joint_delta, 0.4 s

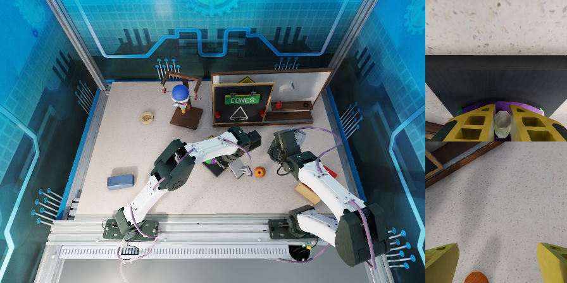R joints 17 62 36 -29 22 40, 277 -283 118, 61 -20 -77, -44 -89 -12, 68. L joints -55 137 115 -73 -19 77, 281 -39 40, 24 25 -94, -70 72 2, 12. Camera -158 -4 961, 50 0 -87, -1 -100 -1

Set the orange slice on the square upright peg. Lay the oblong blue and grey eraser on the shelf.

R500500500500500500499 L500505500502500500488
